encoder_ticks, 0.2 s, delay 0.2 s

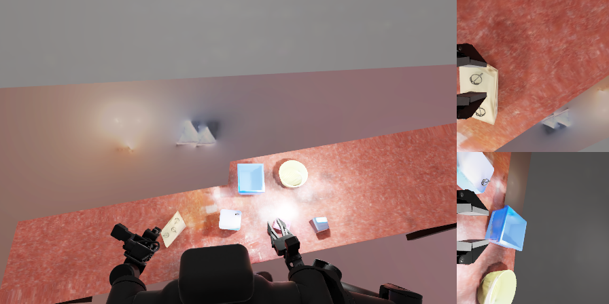R joints 32 -67 39 -119 -30 -28 -37, 271 -224 168, 91 28 -31, 29 -96 0, 33. L joints 31 2 20 -131 97 45 70, 266 264 111, 39 -7 -92, 77 -51 37, 34. Camera 37 -30 1344, 43 -2 -90, -6 -100 0
2410,1285,2497,691,1708,1733,1628,33,2401,2068,2279,553,3149,2556,2842,34

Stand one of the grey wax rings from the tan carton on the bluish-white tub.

2410,1285,2497,691,1708,1733,1628,34,2349,2062,2172,597,3152,2336,2988,34
